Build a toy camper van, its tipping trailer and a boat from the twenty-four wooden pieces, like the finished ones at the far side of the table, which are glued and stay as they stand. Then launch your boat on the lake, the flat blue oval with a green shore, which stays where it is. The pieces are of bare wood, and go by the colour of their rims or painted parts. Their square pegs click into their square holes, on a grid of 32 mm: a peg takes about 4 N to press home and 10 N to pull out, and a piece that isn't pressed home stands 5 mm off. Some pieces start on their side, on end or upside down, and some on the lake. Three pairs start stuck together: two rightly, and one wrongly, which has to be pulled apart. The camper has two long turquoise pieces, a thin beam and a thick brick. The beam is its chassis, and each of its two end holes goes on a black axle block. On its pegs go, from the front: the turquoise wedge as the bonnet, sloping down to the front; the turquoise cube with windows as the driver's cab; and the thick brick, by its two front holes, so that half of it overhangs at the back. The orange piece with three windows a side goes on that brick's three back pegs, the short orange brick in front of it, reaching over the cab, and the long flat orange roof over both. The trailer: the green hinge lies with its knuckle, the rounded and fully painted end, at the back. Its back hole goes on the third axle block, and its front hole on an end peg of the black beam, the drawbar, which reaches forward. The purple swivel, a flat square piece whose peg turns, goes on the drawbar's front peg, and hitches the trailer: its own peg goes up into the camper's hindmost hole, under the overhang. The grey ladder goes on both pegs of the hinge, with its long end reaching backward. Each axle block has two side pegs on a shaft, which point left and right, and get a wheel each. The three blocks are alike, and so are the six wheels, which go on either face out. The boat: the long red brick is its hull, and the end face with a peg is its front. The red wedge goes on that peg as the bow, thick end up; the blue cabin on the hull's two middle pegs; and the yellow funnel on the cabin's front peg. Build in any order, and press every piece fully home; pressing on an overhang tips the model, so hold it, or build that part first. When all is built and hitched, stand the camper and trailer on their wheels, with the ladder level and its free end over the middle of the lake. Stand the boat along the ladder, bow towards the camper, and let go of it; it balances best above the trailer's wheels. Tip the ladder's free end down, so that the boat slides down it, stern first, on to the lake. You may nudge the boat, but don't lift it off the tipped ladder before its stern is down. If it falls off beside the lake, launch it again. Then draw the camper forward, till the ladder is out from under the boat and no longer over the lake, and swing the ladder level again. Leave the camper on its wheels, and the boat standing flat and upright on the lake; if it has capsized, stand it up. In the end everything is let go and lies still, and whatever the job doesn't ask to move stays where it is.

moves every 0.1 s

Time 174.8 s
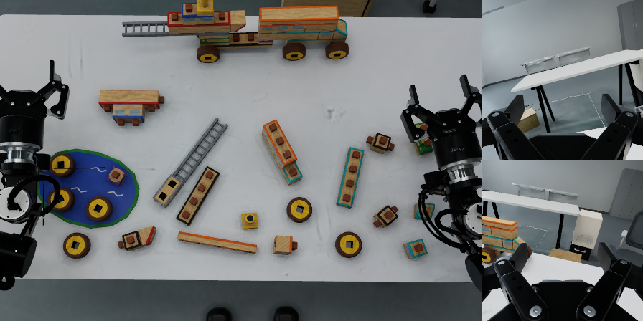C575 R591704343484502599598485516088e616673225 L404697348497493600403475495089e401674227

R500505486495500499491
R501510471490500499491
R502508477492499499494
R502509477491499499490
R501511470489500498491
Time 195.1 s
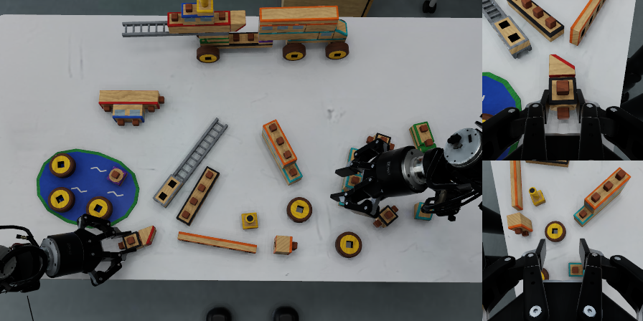C575 R543716292443582502527516595046e602618253 L446747269567571522468500595032e388652218

R471497501491510512500 L500499501501501500466
R472497501490509512500 L500499501501501500469
R472497501490509512500 L500501500500500500469
R473497501490510512500 L500501500500500500469
R473497501490510512500 L501486500
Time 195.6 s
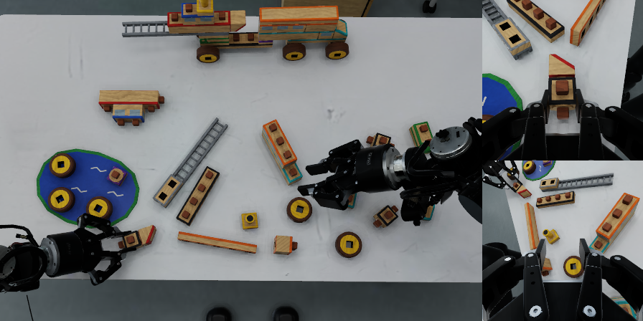C575 R529714294426567502538539584046e601626256 L446746269567571522469500595032e388651219

R474497501490509512500 L502472500
R477498500491508511500e503521502 L510468508504497496490
R479499500491508509500e504521500 L519473514507494493490
R484499501493507507500 L520480510506495494490e499494500
R483498501493507508500 L522485511506494493490e501500503
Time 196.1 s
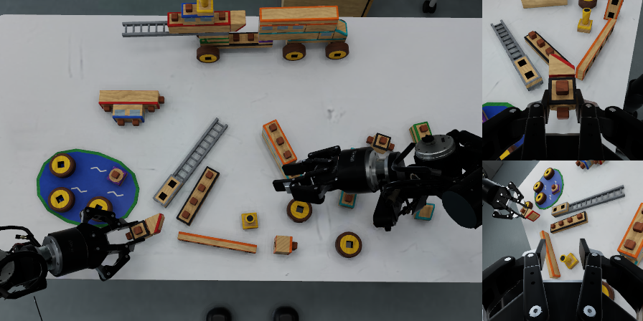C575 R517712295416554504541558571046e602635257 L453733274570563533461495592032e387646217

R479497502491508510500 L527486516508492491490
R484499500493505507500 L523490510505495492490
R484500500494505507500e502520498 L524492509505495492490
R479498502492508509500e503525497 L527489516508492490490
R484500500493506507500 L524492509505496492490
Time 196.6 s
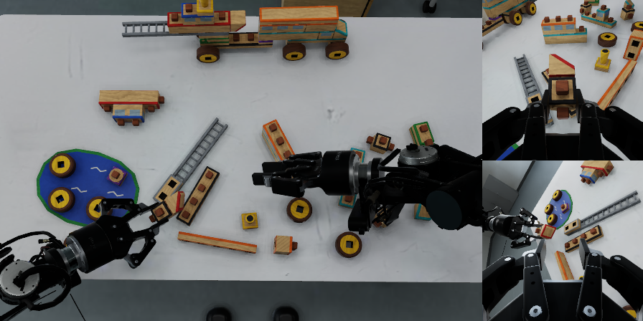C575 R508711296409541509539572557046e601643258 L465728281573547549449491586032e388652218

R479502500493505506500 L524493509505496493490
R471504503493506507500 L527489516508492491490
R476504500495504505500 L524491509506495491490
R490503499498501502500e499514498 L523493508505496492490
R498500500e504510496 L522492512506494493490
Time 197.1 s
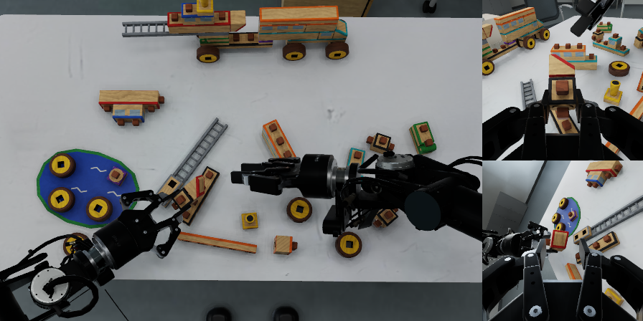C575 R499711297407535512536579550046e598650259 L476724288573532561439488578032e392661220

L523491510506494492490
L514495505503497495490
L511497504502498496490
L510496507503497496490
L512496505503497496490
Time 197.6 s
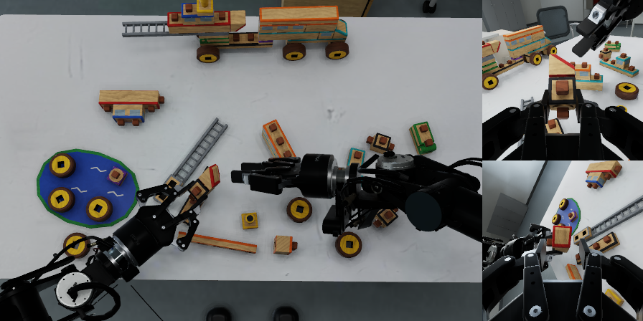C575 R499711297407535512536579549046e599651258 L483721291571521567433489574032e395668221

Re504506496 L510497504502498497490
Re504507496 L508497504502498497490
L506497504502498497490
L507498503502498497490
L507498504502498498490
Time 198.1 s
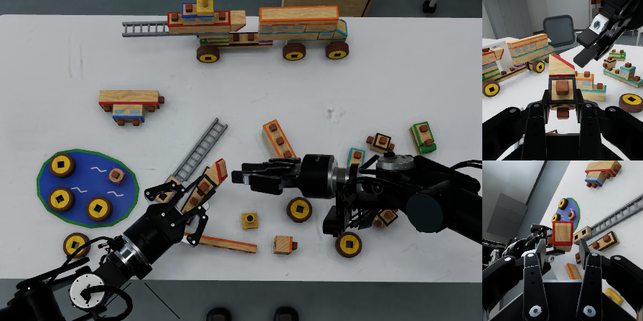C575 R499712297407535512536579549046e599653257 L487720293569516571430489571032e398672222

L506498503
L503499501
hold
hold
hold
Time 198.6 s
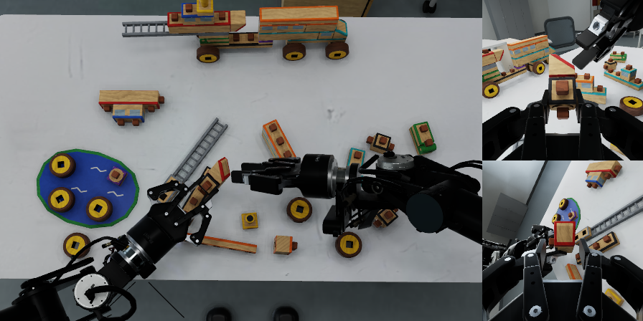C575 R499711297407535512536579549046e599653257 L488719294569515571430489570032e399673222

R494503502499500500500
R489506503
R487506502499499501500
R490505502
R491503502499499501500
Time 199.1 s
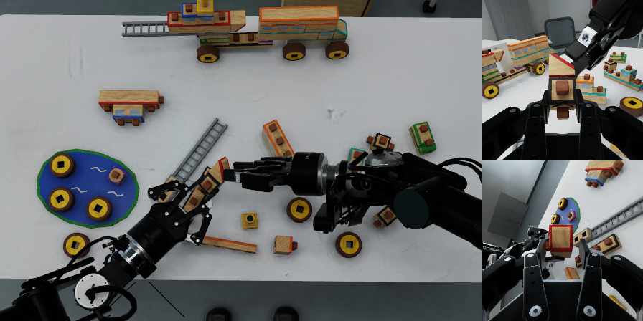C575 R495714298407535511536580548046e595656259 L488719294569515571430489570032e399673222

R492502501e495511499
R492502501499499501500e495512498
R495503501
R495502501
R494502501499500501500
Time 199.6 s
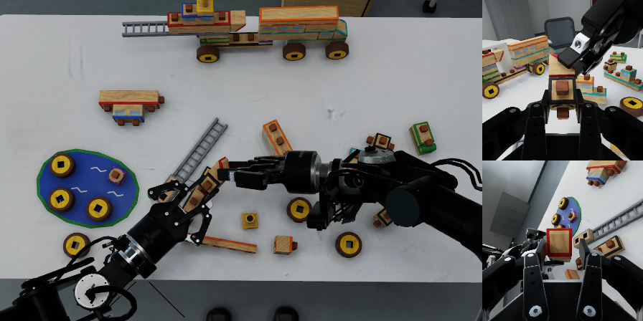C575 R492715299407534510535581547046e593659259 L488719294569515571430489570032e399673222

R495501501499500501460
R497500500499500501460
R499500500500500500467
R500500501500500500470
R500500501500500500470
R500500501500500500470
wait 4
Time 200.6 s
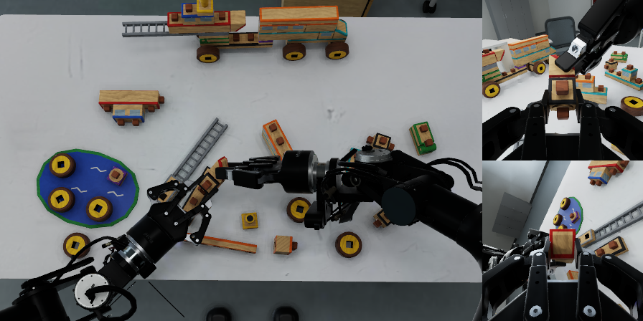C575 R491715298406533509533582547031e592660259 L487720294568515571429489570032e399674222

R501500501
R502499502
R503498503
R504497504
R505496505
R506495507
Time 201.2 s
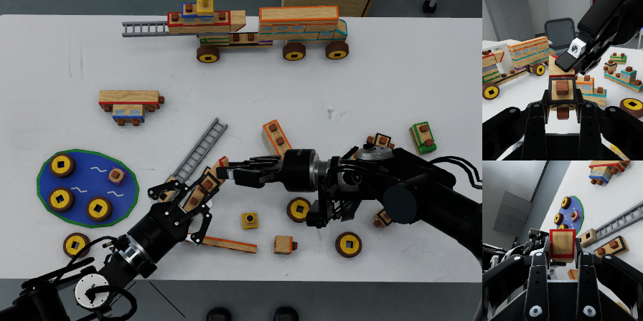C575 R492714298406533508533582547031e592659259 L488719294569514571430489570032e399674222

R508494509e506502496
R510492511e507503496 L498502500
R512491514 L498503500
R513491517501503500490 L496505500
R511493516502503500490 L495507500
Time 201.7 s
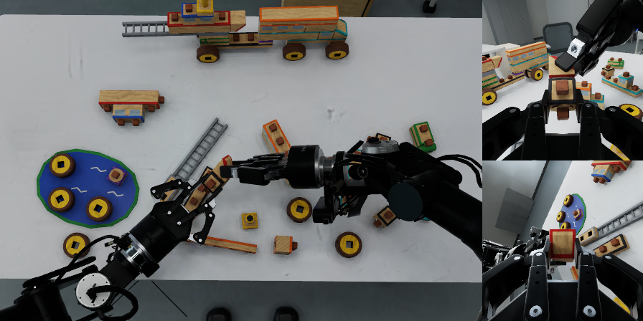C575 R494712298406533505532583546031e594659258 L489716294570512570430490571032e399674222

R510495516503504500490 L494509500
R509496516503504500490 L493510500
R509496516502504500490 L493510500
R504497506 L496505500
R500498499 L498500502
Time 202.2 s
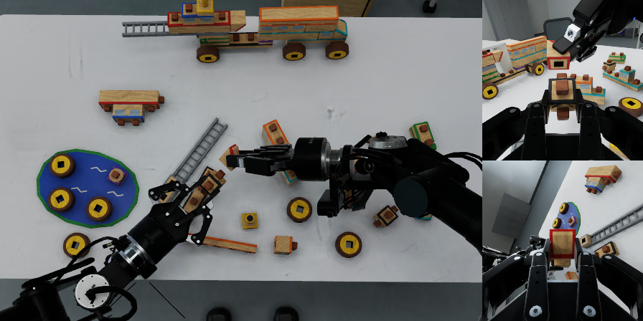C575 R496711303406534509534582547031e595659258 L488719293569515571430489570032e399673222

hold
hold
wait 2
L494501499504504505490
L489502498508508512490
L485503499509508515490
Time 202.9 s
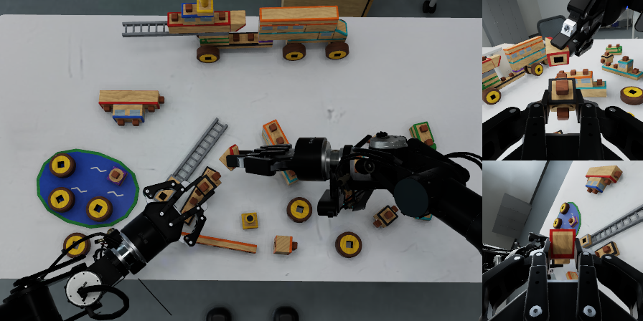C575 R496711303406533509534582547031e595659258 L485720293572517567437477574032e397670222

L486503499509509514490
L486503499509509514490
L485503499510509515490
L485503498509509515490
L485503499509509515490
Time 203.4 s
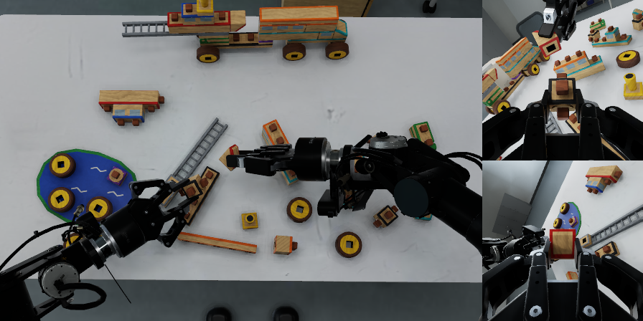C575 R496711303406533509534582547031e595659258 L478721292577526558460450577032e393663223

L485502499509509514490
L485502499509509514490
L485503499509509515490
L485503499509509515490
L485502499509509514490
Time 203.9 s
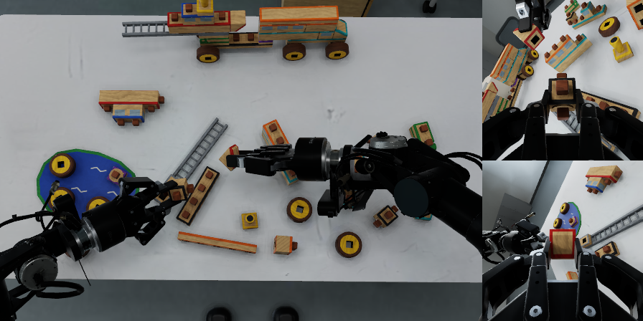C575 R496711303406533509534582547031e595659258 L471723291578538550489430571032e391656223

L485502499509509514490
L486503499509509514490
L486503499509509514490
L485502499509509514490
L485502499509508515490
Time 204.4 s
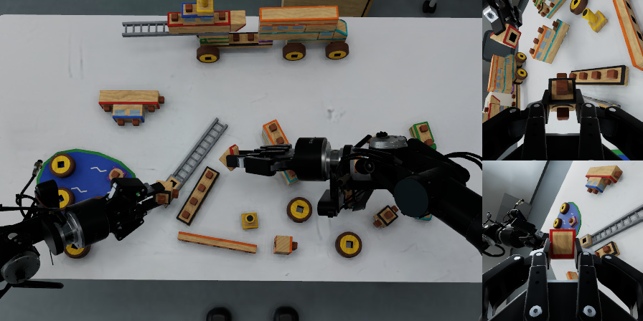C575 R496711303406533509534582547031e595659258 L463724290574550544519420557032e389650222

L486502498509508514490
L487501497509509514490
L487502498509509514490
L487501499509510514490
L487502498509510514490
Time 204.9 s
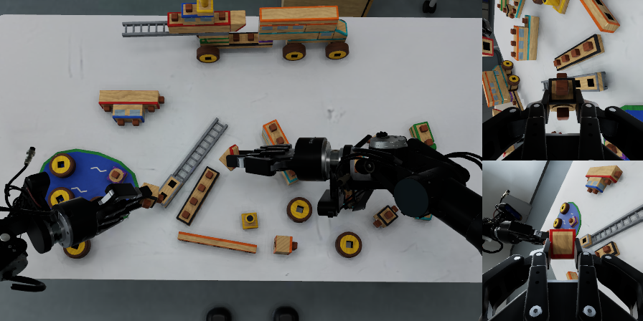C575 R496711303406533509534582547031e595659258 L456726289567561542549421537032e388645221

L486501498509509514490
L487502497509509514490
L487502498509509514490
L487502498508509514490
L487501498509509514490
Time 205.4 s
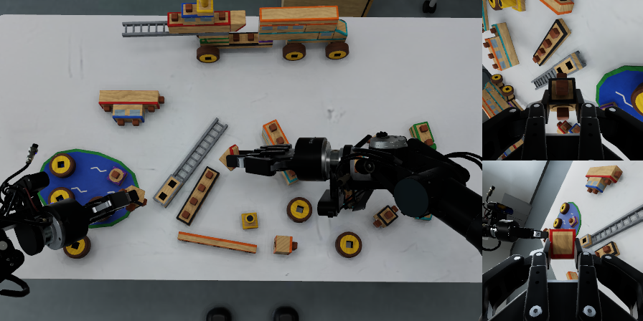C575 R496711303406533509534582547031e595659258 L448727288556571543573433514032e387641219

L487501498509509513490
L487502497508509513490
L486502498509509514490
L487502498509509514490
L487503498509509514490
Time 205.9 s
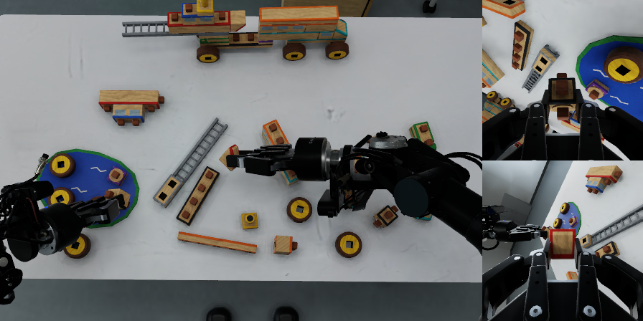C575 R496711303406533509534582547031e595659258 L441728288545576547588454490031e387638217

L488502498509509514490
L487502497508509514490
L487503496508509514490
L487503497509509514490
L488504496508509513490
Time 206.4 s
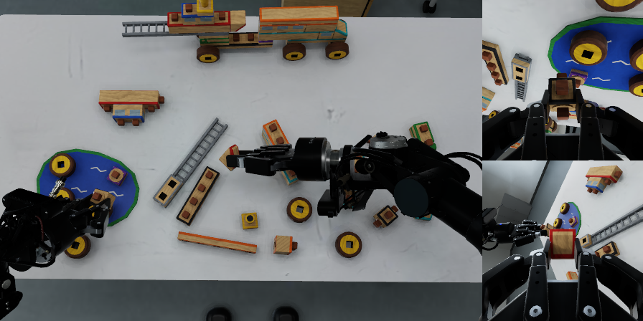C575 R496711303406533509534582547031e595659258 L434729287532578554593482469031e386636215

L488505496507508513490
L489506497507507511490
L493505497505505508490
L496506496502503505490
L499506498501502502490
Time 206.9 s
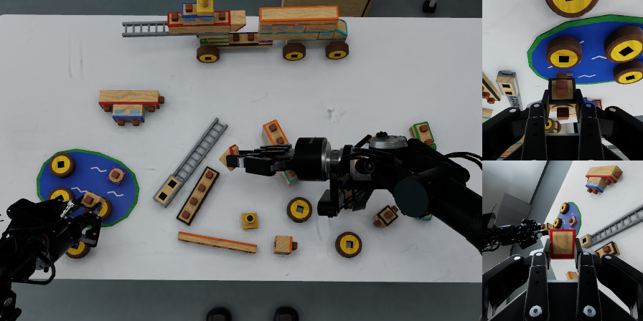C575 R496711303406533509534582547031e595659258 L429732287526577559591501459031e386636214

L499508498501502502490
L499509498501502502490
L499509498501502502490
L500506499
L501503499
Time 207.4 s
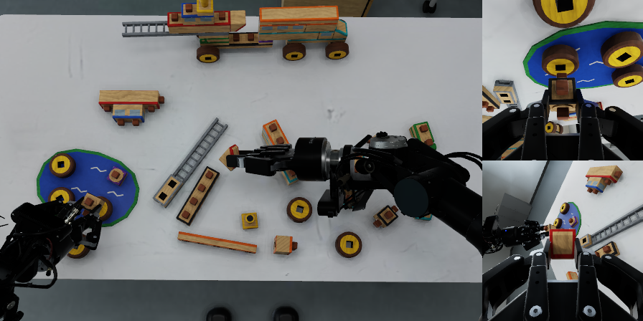C575 R496711303406533509534582547031e595659258 L428735286525577559590504457031e386638215

hold
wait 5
L500502499502500499490
L499503498504500498490
L499505497
L500505498
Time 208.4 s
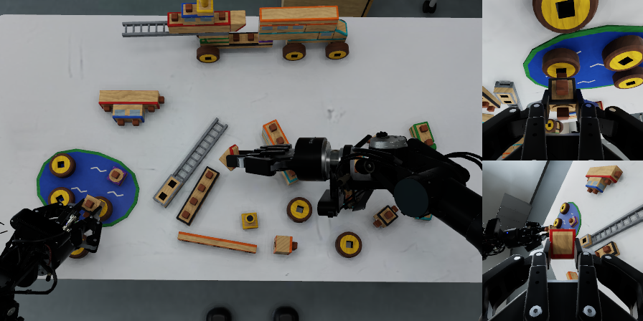C575 R496711303406533509534582547031e595659258 L428736286526574562590504457031e386639215

L501504500
L500504500
L500504500
L500505499
L500503499
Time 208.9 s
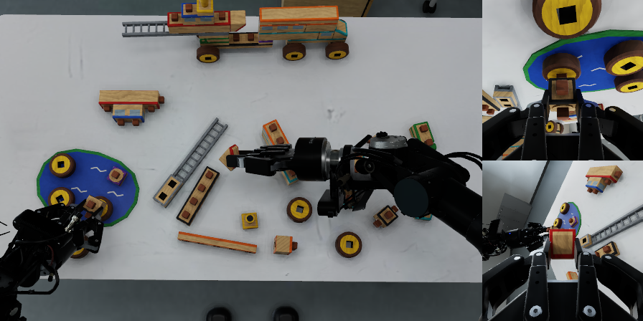C575 R496711303406533509534582547031e595659258 L428738286526574562590504457031e387641216

hold
hold
hold
L500503500
L499505499
L499506497499500500490
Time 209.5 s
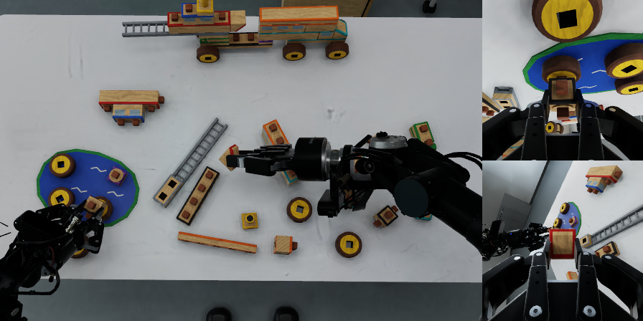C575 R496711303406533509534582547031e595659258 L428739286526574562590504457031e387642216

L499507496
L499506496
L499504497
L500502498
L500502498
L500502498
L500502498
L500502498
L500502498
L500502498
L500502498
L500502498
L500502498
L500502498
L500502498498500500515
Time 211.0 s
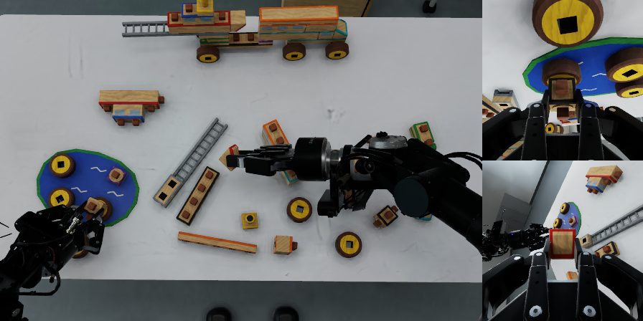C575 R496711303406533509534582547031e595659258 L428740285526574562590504457032e387642216

L499502498498500500515
L499502498499500500513
L500498501
hold
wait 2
L497488494501499500500
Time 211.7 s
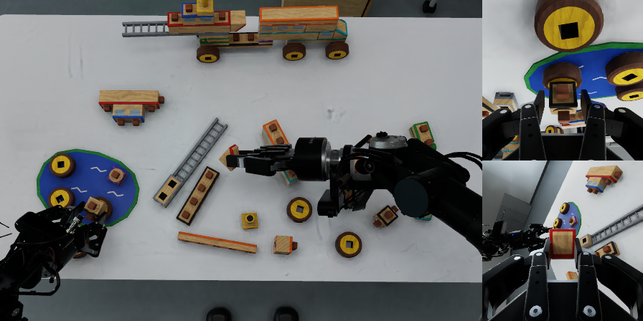C575 R496711303406533509534582547031e595659258 L428740284526575561590503457045e387642216

L494477488
L498484506504494499500
L505493526507490498500
L512498526506493497500
L512501527505494498500
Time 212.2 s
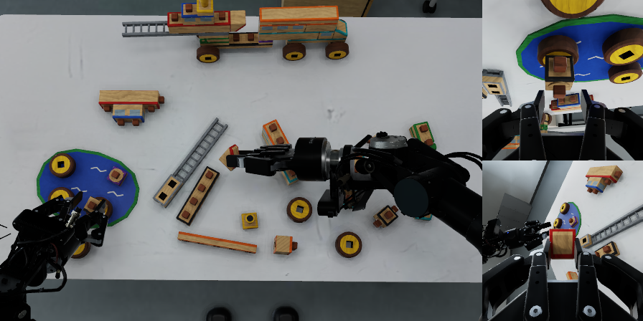C575 R496711303406533509534582547031e595659258 L429735291520569569595504468045e387643217

L511503533506492498500
L514503536506492497500
L514504535506492497518
L514503536507492497518
L515503535507492497511
